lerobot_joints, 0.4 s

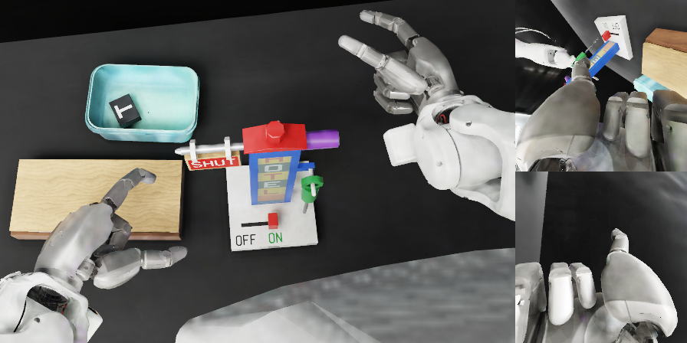R joints 70 -43 -6 77 1 -30 19, 573 -141 182, 55 84 -5, -64 46 61, 95, tips -62 -45 198, -63 -160 196, -24 -79 96, -4 -83 91, 16 -88 80. L joints 75 -64 -27 104 -59 -38 6, 379 151 129, 14 -77 -63, 96 27 -11, 95, tips -57 43 199, -60 155 197, -25 76 99, -5 79 94, 14 82 84. Camera 191 54 871, 31 -5 -95, -17 -99 0
{"right_j1.pos": 69.7, "right_j2.pos": -43.2, "right_j3.pos": -6.2, "right_j4.pos": 77.1, "right_j5.pos": 0.7, "right_j6.pos": -29.9, "right_j7.pos": 19.4, "right_grip.pos": 100, "right_thumb_x.pos": -61.8, "right_thumb_y.pos": -45.1, "right_thumb_z.pos": 198.3, "right_index_x.pos": -63.3, "right_index_y.pos": -160.0, "right_index_z.pos": 196.1, "right_middle_x.pos": -23.9, "right_middle_y.pos": -78.6, "right_middle_z.pos": 96.0, "right_ring_x.pos": -4.3, "right_ring_y.pos": -82.7, "right_ring_z.pos": 90.7, "right_little_x.pos": 16.3, "right_little_y.pos": -88.2, "right_little_z.pos": 79.6, "left_j1.pos": 75.5, "left_j2.pos": -64.3, "left_j3.pos": -26.9, "left_j4.pos": 103.6, "left_j5.pos": -59.1, "left_j6.pos": -37.7, "left_j7.pos": 6.5, "left_grip.pos": 100, "left_thumb_x.pos": -57.4, "left_thumb_y.pos": 43.5, "left_thumb_z.pos": 198.5, "left_index_x.pos": -59.6, "left_index_y.pos": 155.5, "left_index_z.pos": 196.9, "left_middle_x.pos": -24.8, "left_middle_y.pos": 76.2, "left_middle_z.pos": 99.3, "left_ring_x.pos": -4.7, "left_ring_y.pos": 78.6, "left_ring_z.pos": 94.0, "left_little_x.pos": 14.1, "left_little_y.pos": 82.2, "left_little_z.pos": 84.5}

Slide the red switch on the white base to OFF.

{"right_j1.pos": 69.7, "right_j2.pos": -43.2, "right_j3.pos": -6.2, "right_j4.pos": 77.1, "right_j5.pos": 0.7, "right_j6.pos": -29.9, "right_j7.pos": 19.4, "right_grip.pos": 100, "right_thumb_x.pos": -61.8, "right_thumb_y.pos": -45.1, "right_thumb_z.pos": 198.3, "right_index_x.pos": -63.3, "right_index_y.pos": -160.0, "right_index_z.pos": 196.1, "right_middle_x.pos": -23.9, "right_middle_y.pos": -78.6, "right_middle_z.pos": 96.0, "right_ring_x.pos": -4.3, "right_ring_y.pos": -82.7, "right_ring_z.pos": 90.7, "right_little_x.pos": 16.3, "right_little_y.pos": -88.2, "right_little_z.pos": 79.6, "left_j1.pos": 76.2, "left_j2.pos": -58.6, "left_j3.pos": -26.8, "left_j4.pos": 105.0, "left_j5.pos": -70.8, "left_j6.pos": -29.9, "left_j7.pos": -3.0, "left_grip.pos": 100, "left_thumb_x.pos": -57.4, "left_thumb_y.pos": 43.5, "left_thumb_z.pos": 198.5, "left_index_x.pos": -59.6, "left_index_y.pos": 155.5, "left_index_z.pos": 196.9, "left_middle_x.pos": -24.8, "left_middle_y.pos": 76.2, "left_middle_z.pos": 99.3, "left_ring_x.pos": -4.7, "left_ring_y.pos": 78.6, "left_ring_z.pos": 94.0, "left_little_x.pos": 14.1, "left_little_y.pos": 82.2, "left_little_z.pos": 84.5}
